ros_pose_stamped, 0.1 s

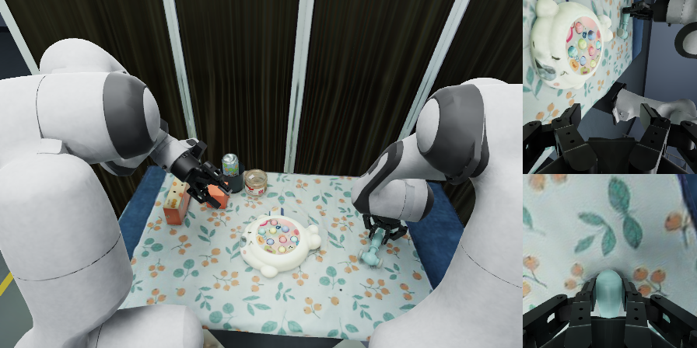R 441 -333 25, -4 -1 -100, -51 -86 3, 28. L 430 157 204, -42 -78 -47, -9 -48 87, 68. Camera -134 37 822, 73 1 -68, 3 -100 1
right_pose: {position: {x: 0.4411, y: -0.3329, z: 0.0255}, orientation: {x: 0.964, y: -0.265, z: -0.018, w: 0.010}}
right_gripper: {position: 0.0279}
left_pose: {position: {x: 0.4296, y: 0.1573, z: 0.2041}, orientation: {x: 0.844, y: -0.147, z: -0.162, w: 0.489}}
left_gripper: {position: 0.0681}

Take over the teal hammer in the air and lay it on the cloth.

right_pose: {position: {x: 0.4410, y: -0.3330, z: 0.0278}, orientation: {x: 0.964, y: -0.265, z: -0.018, w: 0.011}}
right_gripper: {position: 0.0597}
left_pose: {position: {x: 0.4293, y: 0.1572, z: 0.2040}, orientation: {x: 0.844, y: -0.147, z: -0.162, w: 0.489}}
left_gripper: {position: 0.0677}
